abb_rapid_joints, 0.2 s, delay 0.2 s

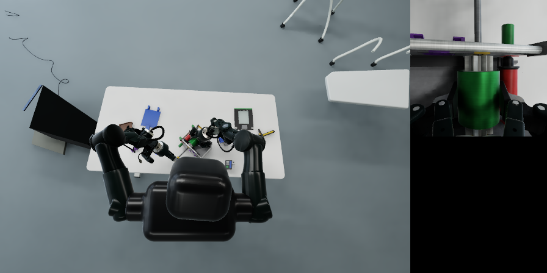R joints 89 2 -38 55 42 22 -29, 369 16 90, -4 48 -88, 64 69 34, 49. L joints -92 21 48 -85 -125 25 23, 260 120 97, -20 -48 -85, 58 64 -50, 16. Camera 10 -45 1283, 31 0 -95, 2 -100 1
T_ROB_R: MoveAbsJ [89.0,1.9,-38.3,55.2,41.8,22.2,-28.6], vmax, fine, tool0;
T_ROB_R: g_MoveTo 48.9;
T_ROB_L: MoveAbsJ [-92.1,20.7,47.7,-84.9,-125.5,25.2,23.0], vmax, fine, tool0;
T_ROB_L: g_MoveTo 16.2;

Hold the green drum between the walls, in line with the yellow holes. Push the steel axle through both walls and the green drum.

T_ROB_R: g_MoveTo 48.3;
T_ROB_L: MoveAbsJ [-91.4,15.3,45.7,-76.6,-127.5,29.6,25.2], vmax, fine, tool0;
T_ROB_L: g_MoveTo 12.3;
